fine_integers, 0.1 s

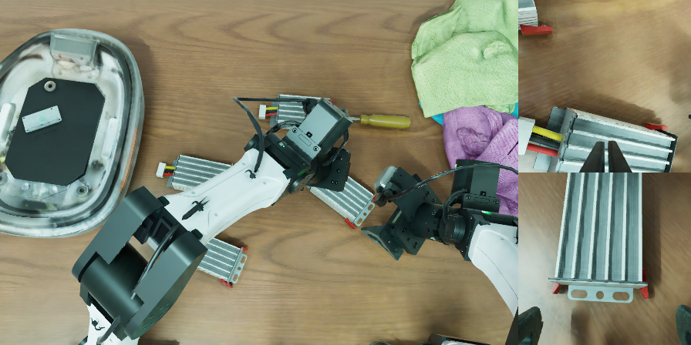R 262 -192 37, 36 53 -77, 81 -59 -3, 83. L 333 -108 67, 26 -47 -84, -33 -86 38, 3. Camera 30 27 906, 33 -1 -94, 0 -100 1
26199,-19235,3678,-23940,-11955,-8400,8329,33268,-10811,6678,26228,-3633,4684,304

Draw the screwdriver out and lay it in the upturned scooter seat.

26199,-19235,3678,-23940,-11953,-8393,8414,33356,-10865,8164,26283,-3767,4767,1805
